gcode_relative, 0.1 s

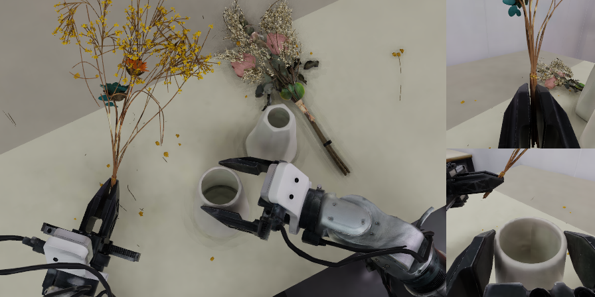R 299 -32 159, 69 69 -19, 70 -71 -2, 58. L 358 89 167, 71 -70 8, -70 -71 4, 4. Camera 147 41 841, 27 -14 -95, -46 -89 0

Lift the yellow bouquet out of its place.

T1 G91 G1 X7.1 Y12.5 Z-1.3 A-0.1 B-0.2 C0.3 S18.0
T2 G91 G1 X1.6 Y-7.1 Z10.7 A-1.7 B-2.3 C-0.8 S0.0
